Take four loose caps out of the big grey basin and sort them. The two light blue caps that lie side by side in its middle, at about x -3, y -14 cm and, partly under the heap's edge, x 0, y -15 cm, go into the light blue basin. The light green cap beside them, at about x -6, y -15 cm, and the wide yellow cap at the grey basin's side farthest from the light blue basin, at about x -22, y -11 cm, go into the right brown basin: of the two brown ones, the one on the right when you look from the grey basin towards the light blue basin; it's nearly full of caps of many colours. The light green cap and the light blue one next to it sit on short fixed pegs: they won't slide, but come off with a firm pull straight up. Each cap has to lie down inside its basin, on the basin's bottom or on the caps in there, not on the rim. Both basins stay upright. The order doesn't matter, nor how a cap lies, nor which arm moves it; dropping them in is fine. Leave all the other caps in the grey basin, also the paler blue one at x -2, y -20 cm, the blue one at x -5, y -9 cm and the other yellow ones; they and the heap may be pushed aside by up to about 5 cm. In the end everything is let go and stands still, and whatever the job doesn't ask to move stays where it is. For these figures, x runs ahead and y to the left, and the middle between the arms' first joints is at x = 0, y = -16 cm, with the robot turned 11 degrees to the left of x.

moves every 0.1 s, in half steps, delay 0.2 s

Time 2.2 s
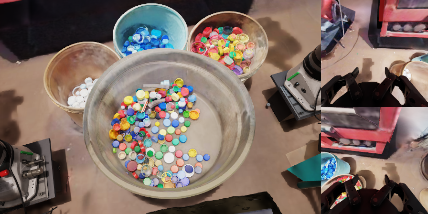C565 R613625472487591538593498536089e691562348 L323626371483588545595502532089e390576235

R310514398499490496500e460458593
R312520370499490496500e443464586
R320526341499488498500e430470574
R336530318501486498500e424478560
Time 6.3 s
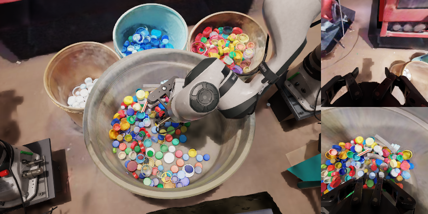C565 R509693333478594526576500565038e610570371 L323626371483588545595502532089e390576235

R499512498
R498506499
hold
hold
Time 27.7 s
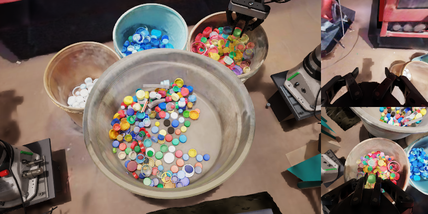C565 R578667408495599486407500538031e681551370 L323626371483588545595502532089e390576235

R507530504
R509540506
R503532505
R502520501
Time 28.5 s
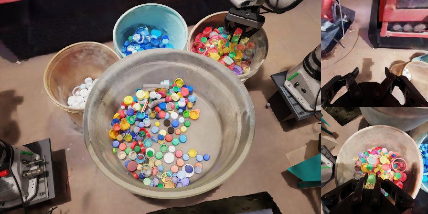C565 R580680411495599487407500537031e674549374 L323626371483588545595502532089e390576235

R499514496500498500529
R499512496500500500529
R501506498500500500521
R501500496500500500512
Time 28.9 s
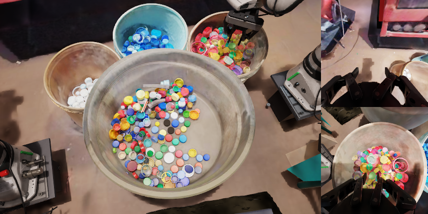C565 R580682411495599487407500537044e672549376 L323626371483588545595502532089e390576235

R499498496
R499498496
R499498496
hold
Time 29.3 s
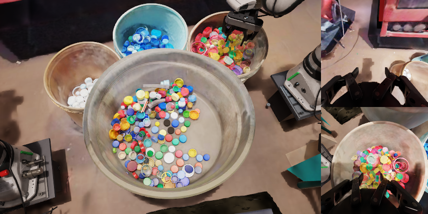C565 R580683411495599487407501537061e671549376 L323626371483588545595502532089e390576235

hold
hold
hold
hold
R495458488498498501483
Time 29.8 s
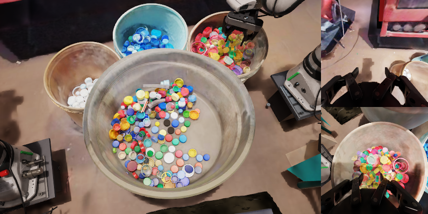C565 R580683411495599487407501537061e672549376 L323626371483588545595502532089e390576235

R489416478498496501483
R486388469496494501485
R488398470496494499495
R479414463496496499500
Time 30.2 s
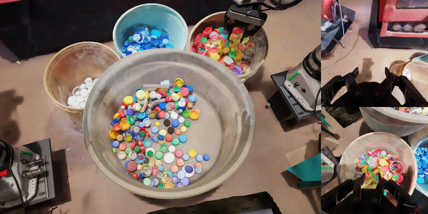C565 R578671408494599485406500535046e678550373 L323626371483588545595502532089e390576235

R471416453496496499500
R470442442496494499500
R470464444496496501500
R471480448496498501500
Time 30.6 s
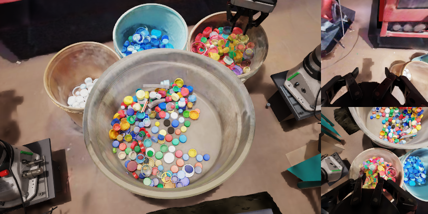C565 R574653398495598482405501531043e686552371 L323626371483588545595502532089e390576235

R467484445498496499500
R464490441498496499500
R462496440498496499500
R464498442496498501500
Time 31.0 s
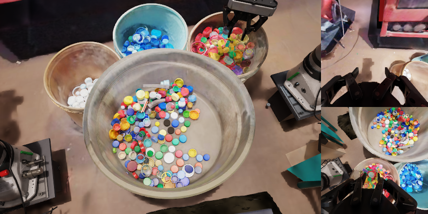C565 R568648386495598480404501528043e684552372 L323626371483588545595502532089e390576235

R464502441496498501500
R464506441498496501500
R462508442
R462508442498498501500
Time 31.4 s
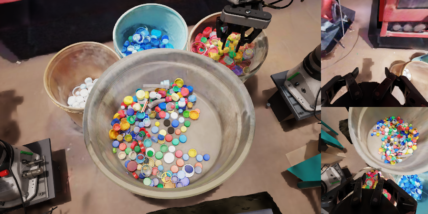C565 R561648373495597478403501525043e679550374 L323626371483588545595502532089e390576235

R462512442496496501500
R464516442
R462514440498496499500
R464514441498496501500
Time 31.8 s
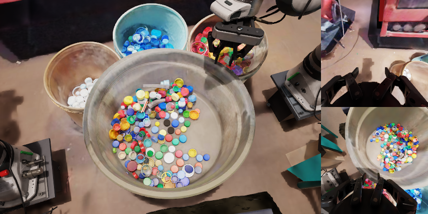C565 R554650360495597476403501523043e672549376 L323626371483588545595502532089e390576235

R463516444496496501500
R463520444
R462520442498498499500
R462520442498496501500
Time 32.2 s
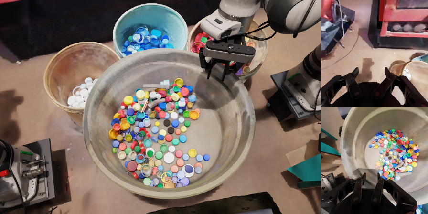C565 R547653348496596473402501520043e663549377 L323626371483588545595502532089e390576235

R463520444
R465522447498496501500
R463522444
R463524444498498499500
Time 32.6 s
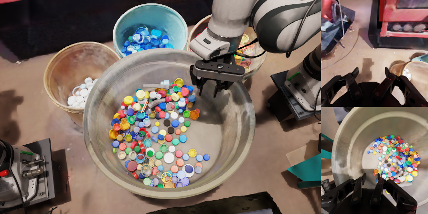C565 R540657335496596471401501517043e652549378 L323626371483588545595502532089e390576235

R463524444498496499500
R463526444498496501500
R463524446498496501500
R463526444
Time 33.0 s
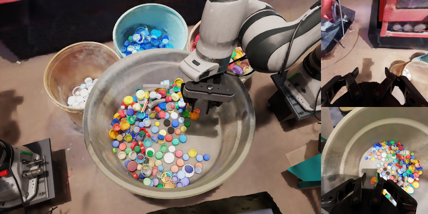C565 R534662323497595469401502514043e640552378 L323626371483588545595502532089e390576235

R463526446498498501500
R461526446498496501500
R465528445
R463528444498496501500
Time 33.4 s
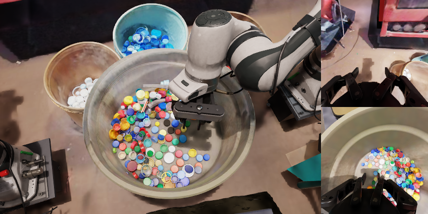C565 R527667311497594467401501511043e629557378 L323626371483588545595502532089e390576235

R463530446
R462528448498498501500
R463530446498496499500
R463532446498496501500
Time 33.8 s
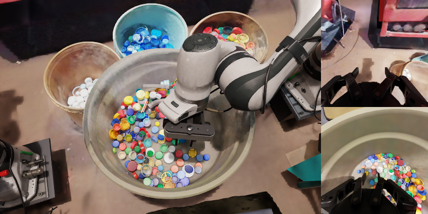C565 R521673299498594465400501509043e618563376 L323626371483588545595502532089e390576235

R464534449498496501500
R466536451
R467542454
R468542458500498500500
